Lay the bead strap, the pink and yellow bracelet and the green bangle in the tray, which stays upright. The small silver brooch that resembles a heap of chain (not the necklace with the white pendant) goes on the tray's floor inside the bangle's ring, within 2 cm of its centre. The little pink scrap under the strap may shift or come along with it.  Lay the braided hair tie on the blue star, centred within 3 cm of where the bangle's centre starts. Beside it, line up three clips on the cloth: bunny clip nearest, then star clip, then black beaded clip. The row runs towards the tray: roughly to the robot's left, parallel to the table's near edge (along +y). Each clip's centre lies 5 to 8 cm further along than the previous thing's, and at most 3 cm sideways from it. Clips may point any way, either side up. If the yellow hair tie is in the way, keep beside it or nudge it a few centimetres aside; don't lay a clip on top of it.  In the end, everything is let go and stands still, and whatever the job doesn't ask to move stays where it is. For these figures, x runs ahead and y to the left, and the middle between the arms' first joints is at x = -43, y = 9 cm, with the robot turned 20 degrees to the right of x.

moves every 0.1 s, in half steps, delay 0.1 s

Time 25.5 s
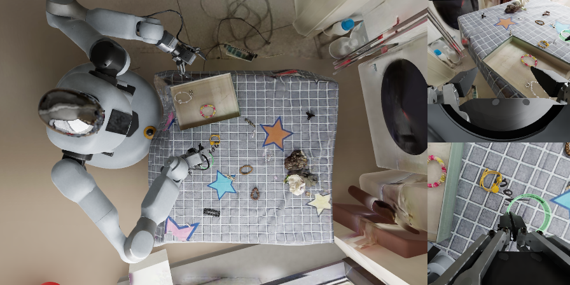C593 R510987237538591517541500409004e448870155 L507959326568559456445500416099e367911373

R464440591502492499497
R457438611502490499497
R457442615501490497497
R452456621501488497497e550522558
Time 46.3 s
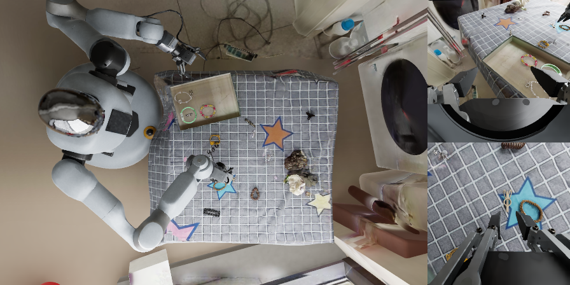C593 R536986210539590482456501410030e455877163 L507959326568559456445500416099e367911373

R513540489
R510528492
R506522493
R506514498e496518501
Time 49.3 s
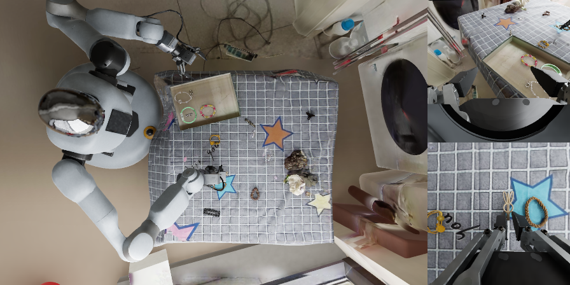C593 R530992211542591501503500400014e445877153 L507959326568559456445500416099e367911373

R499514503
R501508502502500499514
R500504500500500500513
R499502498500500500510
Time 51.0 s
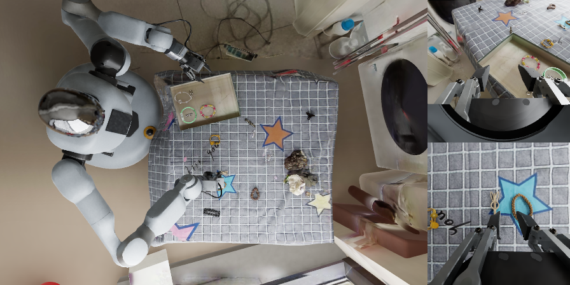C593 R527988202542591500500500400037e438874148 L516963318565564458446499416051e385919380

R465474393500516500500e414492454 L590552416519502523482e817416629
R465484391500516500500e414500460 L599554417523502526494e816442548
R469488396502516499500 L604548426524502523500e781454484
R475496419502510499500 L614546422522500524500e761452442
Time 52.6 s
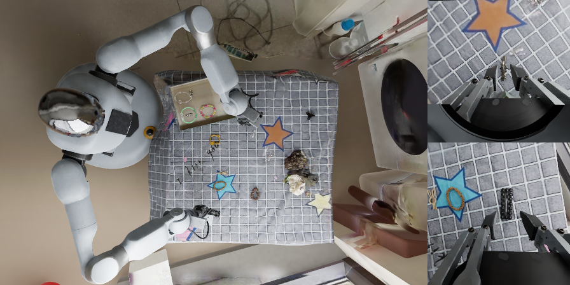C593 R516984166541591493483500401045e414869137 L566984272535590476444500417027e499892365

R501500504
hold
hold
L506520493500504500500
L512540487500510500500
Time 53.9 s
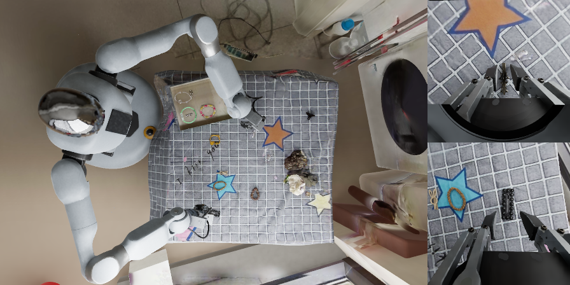C593 R516984166541591494483501401045e415869137 L570995268534591475440500420021e503890357

L503498503500500500485
L502498499500500500489
L500500500500500500489
L500500500500500500489
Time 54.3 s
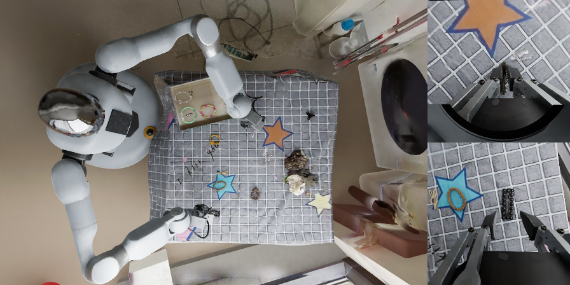C593 R516984166541591494483501401045e415869137 L570995268534591475440500420012e504888357

L500488500
L500476500
L500464500
L499456498e506456504
L499472498e506462500
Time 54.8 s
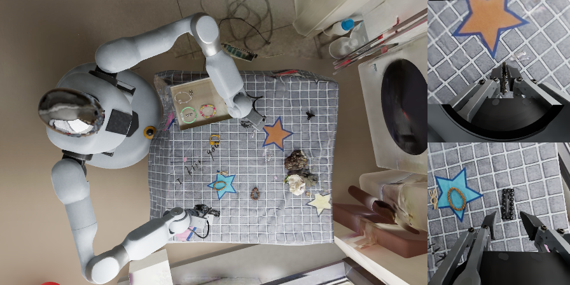C593 R516984166541591494483501401045e415869137 L570990268533591475440500420012e504886357

L502488499
L496504500
hold
hold
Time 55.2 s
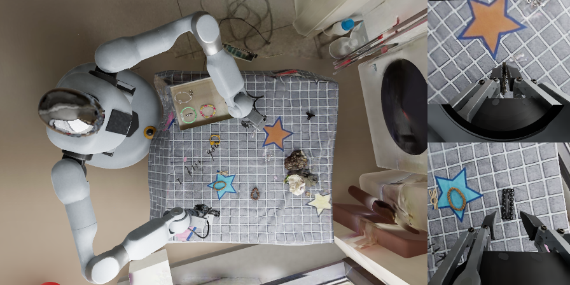C593 R516984166541591494483501401045e415869137 L570988268534591475440500420012e505882357

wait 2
L482494475500494500490
L467488453500488500490
L439488414498480501490
L426492398498468501490e523524425
L413502379498466501490e521540400
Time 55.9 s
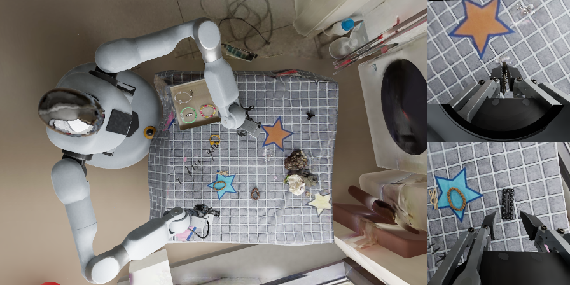C593 R516984166541591493483501401045e415869137 L563986257538591481453501412012e507884349

L416506382500462500490
L421518395499466503490
L437522409498470501490
L461526442500478500490e488544425
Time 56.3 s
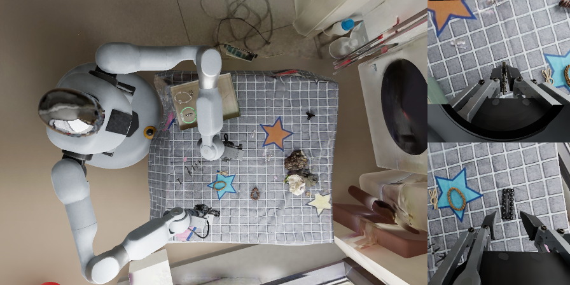C593 R516984166541591493483501401045e415869137 L546988234541590490477500403012e509893327

L472528460501488502490e488534447
L489526483502492499490
L493522488
L497518499
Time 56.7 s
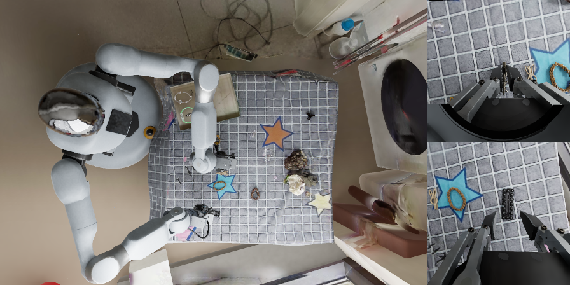C593 R516984166541591493483501401045e415869137 L540992225542590493485500401012e507899316

L500514500
L500508500500500500514
L501504502501500502512
L501502502500500500509
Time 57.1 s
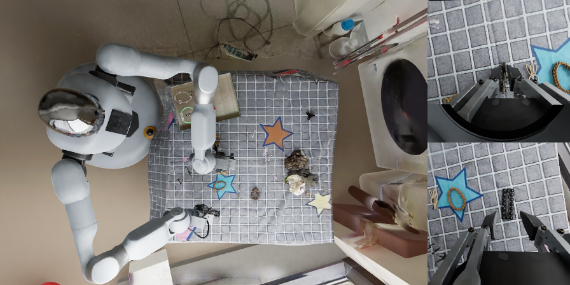C593 R516984166541591493483501401045e415869137 L540995225542590494485500401017e507900315

hold
hold
hold
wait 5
L496480517
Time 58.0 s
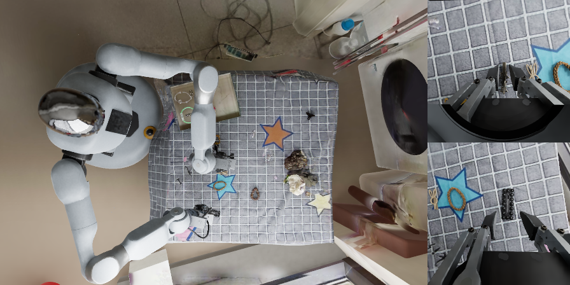C593 R516984166541591493483501401045e415869137 L540995225542590494485500401022e507900316

L490460534
L478442564497510499500
L464438589497518497500
L454444608498526494500
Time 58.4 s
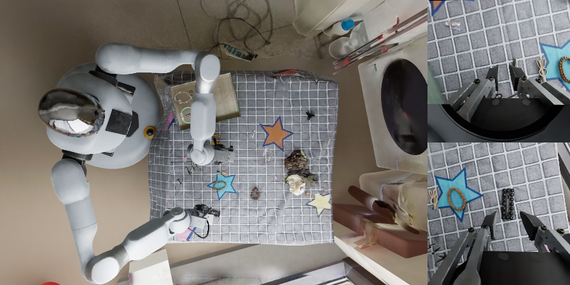C593 R516984166541591493483501401045e415869137 L538986240543590491481500402022e507894333

L443446608496532495500
L441450615496534495500
L443452614495534493500
L442456617496534495500e405466665
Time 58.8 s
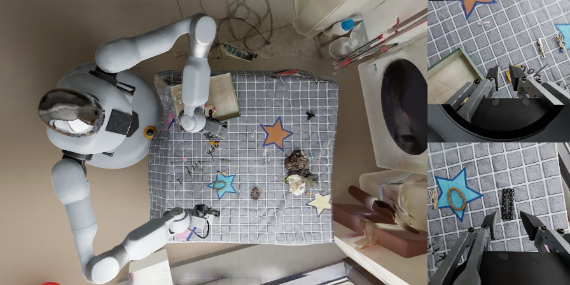C593 R516984166541591493483501401045e415869137 L530977261544587481462499408022e501886361

L442458617496534495500e375468664
L443462618496532495500
L443466620496532495500
L448468621496530495500
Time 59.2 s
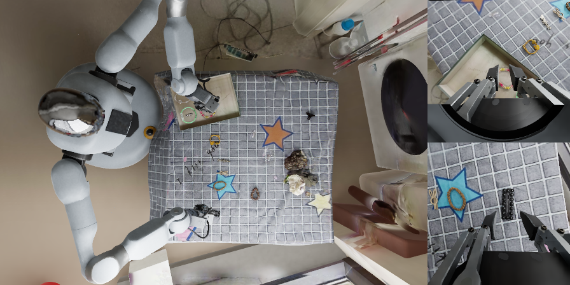C593 R516984166541591493483501401045e415869137 L520969287542584467440499420022e473877394

L451472622498526494500
L462478601499518496500
L472486577499512498500
L483492551499506498500e433458504
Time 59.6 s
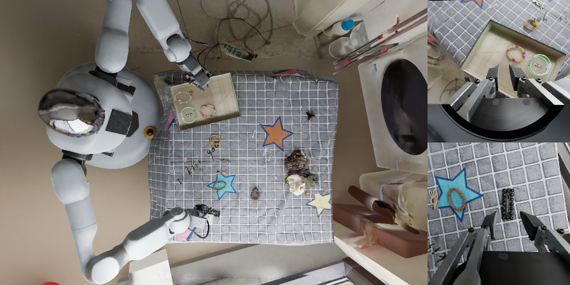C593 R516984166541591493483501401045e415869137 L511964309538582458426500432022e437866409

L491498538500502500500e465462498
L495500521
L502500510
hold
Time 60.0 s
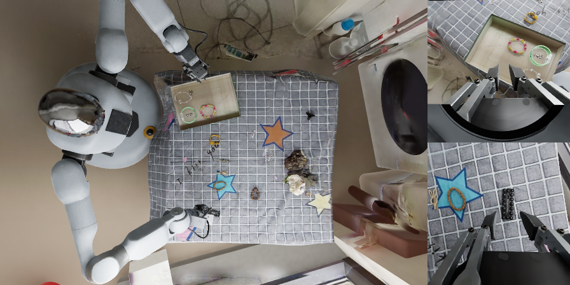C593 R516984166541591493483501401045e415869138 L508963316537582457425500434022e428861409

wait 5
R512518498
R521536494
R520542490
R515538490
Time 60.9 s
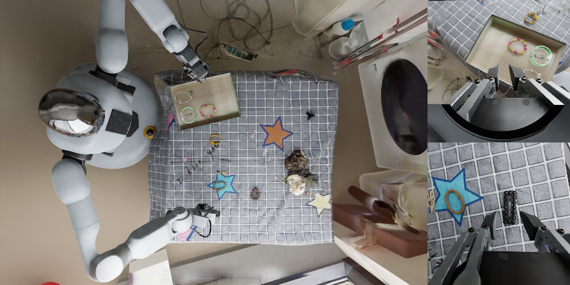C593 R519989166542591494484501401045e419871139 L509963316538582457425500434022e428861409

R510530492
R506522493
R504516494
R505512496
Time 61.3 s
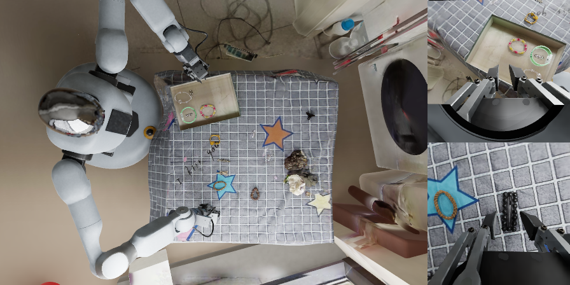C593 R521993166542591494483501401045e422873140 L509963316538582457425500434022e428861409

R503508497500502500470
R499504496500502500470
R499502496500500500480
R499502498500500500487
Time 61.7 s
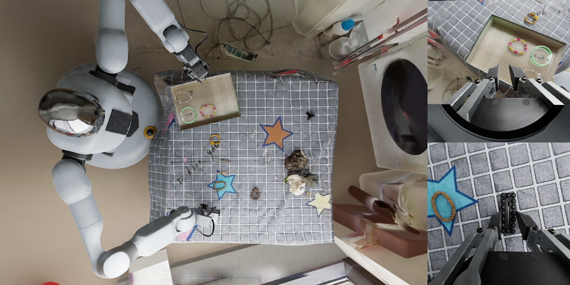C593 R521994166542591493483501401029e422873140 L509963316538582457425500434022e428861409

R499502498500500500487
R499502496500500500487
R499490496
R499478496
R499464498
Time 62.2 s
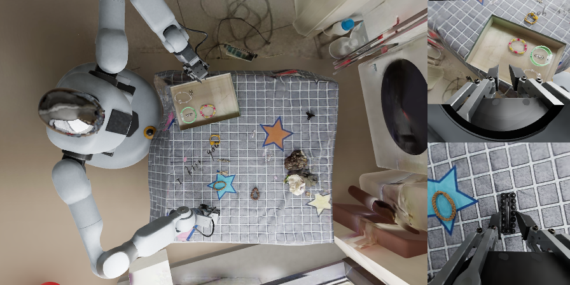C593 R521993166542591494483501401029e422873140 L509963316538582457425500434022e428861409

R502456499
R504470500
R502488499
hold
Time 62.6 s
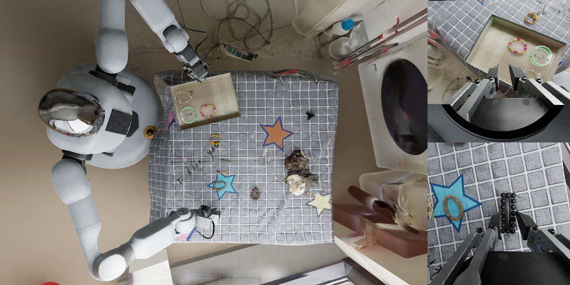C593 R522987166542591494483501401029e420870139 L509963316538582457425500434022e428861409

hold
R505496524498498501490
R511490550
R522488596502490499490
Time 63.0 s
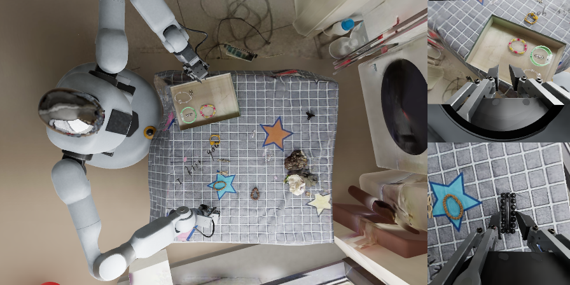C593 R521987168541591493483500401029e422870140 L509963316538582457425500434022e428861409

R526490617502484499490
R526494634502482499490
R526498636502482499490
R527502637500480500490e563536540
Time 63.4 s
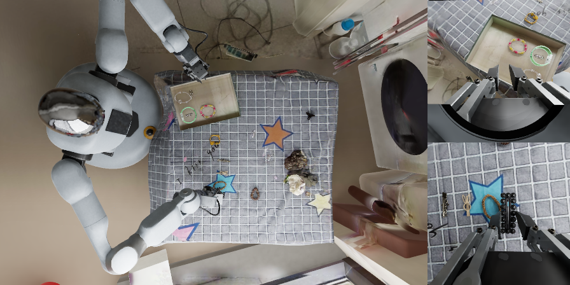C593 R527986192542591497493500400029e433872145 L509963316538582457425500434022e428861409

R526504636500480500490e562542545
R527508637502482499490
R529510632502484499490
R527516614502486499490
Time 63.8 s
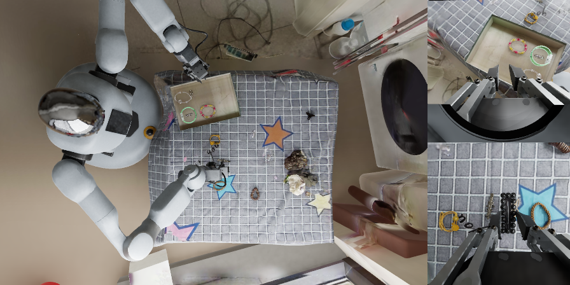C593 R532987220542591503508500400029e446878155 L509963316538582457425500434022e428861409

R524520596500490500490
R518522564498494501490
R512518549e522526534
R509518524e512520519
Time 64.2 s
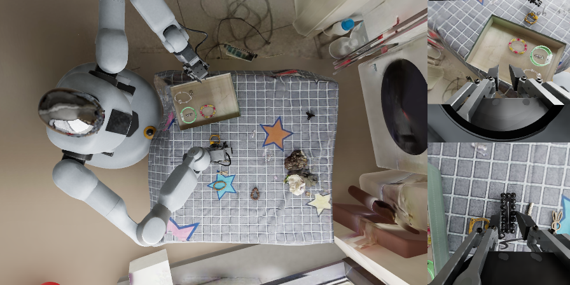C593 R535990238541591506515500401029e457883166 L509963316538582457425500434022e428861409

R505516519
R505514507
R503514501
R502510499500500500514
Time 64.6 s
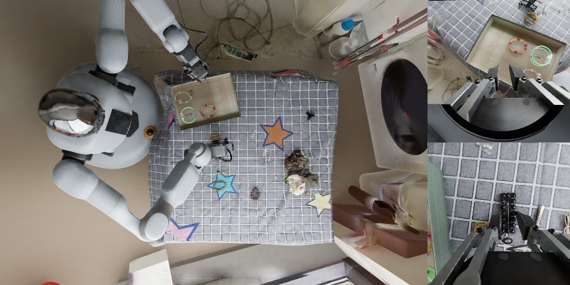C593 R536993242541591506515500401029e458886169 L509963316538582457425500434022e428861409

R503504501502500499512
R500502500500500500509
hold
hold
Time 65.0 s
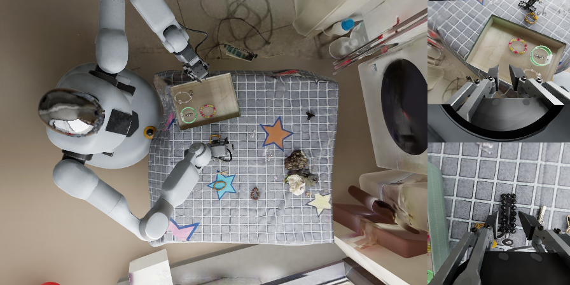C593 R537994242542591507515500401040e458886169 L509963316538582457425500434022e428861409

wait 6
R493480494
R486458491501498497500
R467436474505494490520
R446428465504490483520
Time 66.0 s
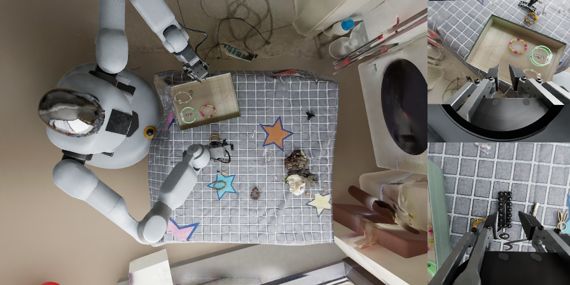C593 R534989239543590507515500401043e455883165 L509963316538582457425500434022e428861409

R423432455507484478514
R410434455510478475500
R403446447510480475500
R405450453510480475500e335490422
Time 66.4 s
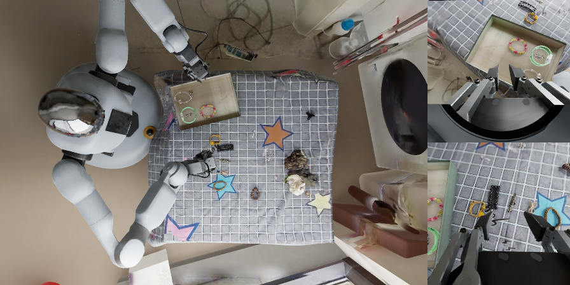C593 R521975228557580516527500404060e434876147 L509963316538582457425500434022e428861409

R420468464506486483500e360498449
R439478474506492489500
R463484487505494492500
R473494485503496497500
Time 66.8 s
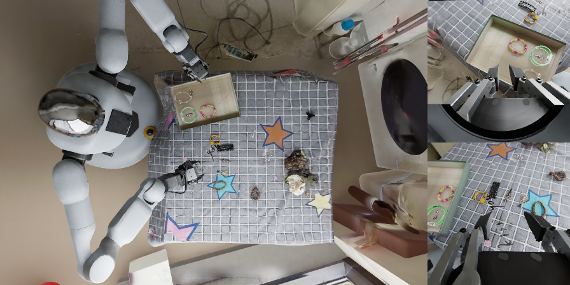C593 R507968220565572525536500407060e409874137 L509963316538582457425500434022e428861409

R485494495
R495496498
R500496504
R499498503
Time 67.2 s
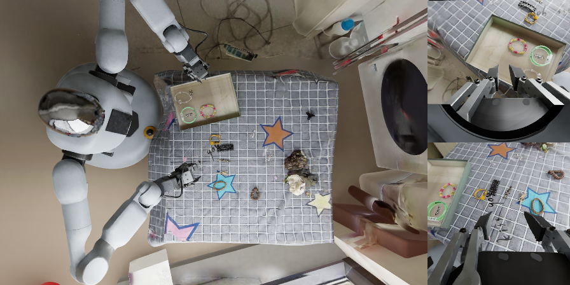C593 R505968218565571526537500407060e404873135 L509963316538582457425500434022e428861409

hold
R499498503
R499496503
R501496502
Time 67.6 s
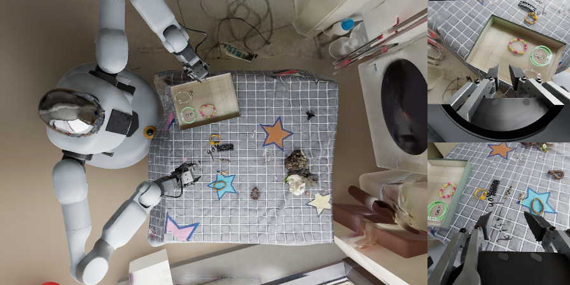C593 R504968218565571526537500407060e404873135 L509963316538582457425500434022e428861409

R501498502
hold
hold
hold
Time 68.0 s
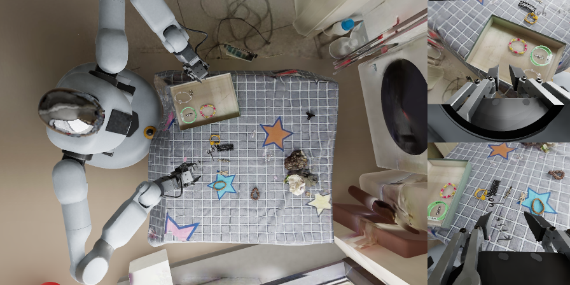C593 R504968218565571526537500407060e404873135 L509963316538582457425500434022e428861409

hold
hold
hold
hold
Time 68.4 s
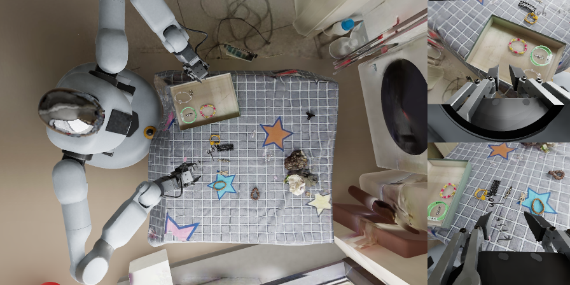C593 R504968218565571526537501407060e404873135 L509963316538582457425500434022e428861409

done
